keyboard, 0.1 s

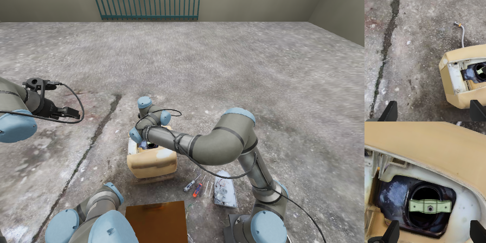R -182 828 580, 1 100 0, 89 -1 46, 88. L -480 485 433, 3 89 46, 100 -4 1, 88. Camera 1191, 2 75 66, 100 -3 0

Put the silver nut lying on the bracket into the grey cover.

R> f4 x40
